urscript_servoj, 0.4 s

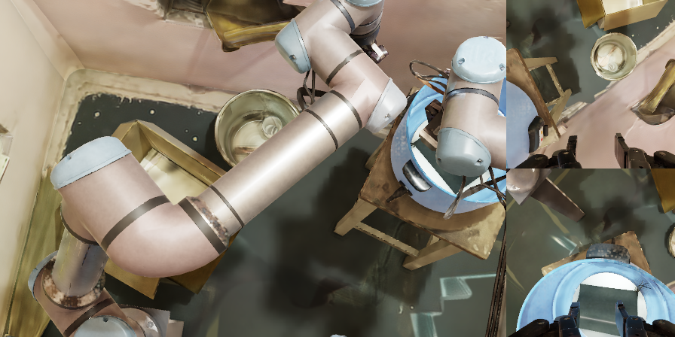R joints 82 -92 96 -90 -101 35, 463 -295 286, -11 -19 -97, 65 72 -22, 41. L joints 48 -61 61 -101 -90 1, 643 -95 290, 14 -14 -98, 67 74 -1, 42. Camera 96 40 1369, 24 3 -97, 14 -99 0
servoj([1.4263, -1.5975, 1.6840, -1.5657, -1.7681, 0.6086]) # right
rq_move(136) # right
servoj([0.8370, -1.0590, 1.0704, -1.7674, -1.5771, 0.0101]) # left
rq_move(132) # left

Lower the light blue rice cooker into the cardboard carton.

servoj([1.0706, -1.6990, 1.8172, -1.6410, -1.7038, 0.3719]) # right
rq_move(134) # right
servoj([0.6886, -0.7835, 0.6432, -1.5754, -1.5620, -0.0161]) # left
